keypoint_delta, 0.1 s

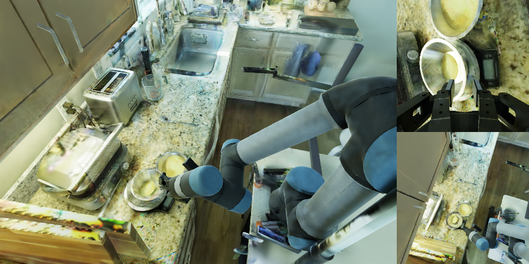R -113 747 375, -48 82 31, 69 57 -45, 27. Camera 873, 0 75 66, 100 0 0

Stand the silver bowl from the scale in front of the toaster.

R480533511496497503502502499
